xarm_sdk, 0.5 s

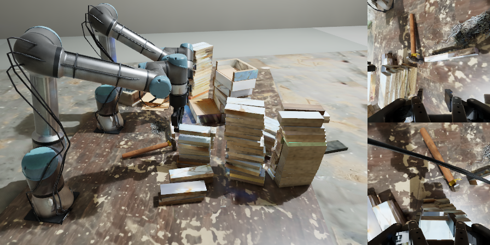R 452 23 199, 0 0 -100, 10 100 0, 52. L 449 334 184, 8 -64 -76, -11 76 -65, 44. Camera 613 -978 819, -12 85 -51, 99 14 0
right.set_servo_cartesian([452.4, 23.0, 198.8, -180.0, -0.1, 174.5])
right.set_gripper_position(501)
left.set_servo_cartesian([448.7, 333.7, 184.0, -139.8, -0.3, -172.3])
left.set_gripper_position(425)

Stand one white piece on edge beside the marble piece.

right.set_servo_cartesian([428.6, 123.7, 228.1, -195.4, 4.2, 175.0])
right.set_gripper_position(106)
left.set_servo_cartesian([448.6, 333.4, 184.0, -139.8, -0.2, -172.3])
left.set_gripper_position(430)
